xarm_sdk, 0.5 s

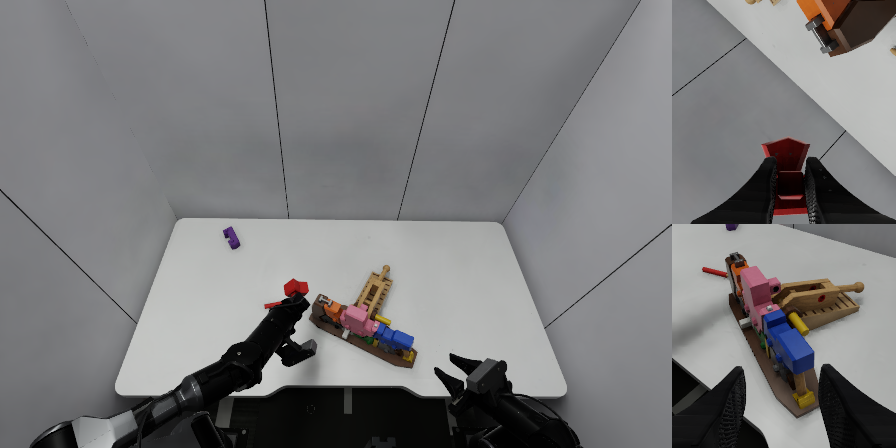R 133 -197 214, 71 55 -45, 61 -79 -1, 38. L 268 134 239, 81 -32 -49, -13 72 -69, 14. Camera -101 59 970, 63 -2 -77, 0 -100 2
right.set_servo_cartesian([133.3, -196.6, 214.2, -178.9, -63.5, 36.7])
right.set_gripper_position(326)
left.set_servo_cartesian([268.0, 133.6, 239.1, -125.3, 32.8, -132.3])
left.set_gripper_position(116)

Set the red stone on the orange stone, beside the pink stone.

right.set_servo_cartesian([133.4, -196.9, 214.1, -178.9, -63.5, 36.8])
right.set_gripper_position(332)
left.set_servo_cartesian([247.5, 110.0, 195.7, -143.9, 46.6, -159.9])
left.set_gripper_position(0)
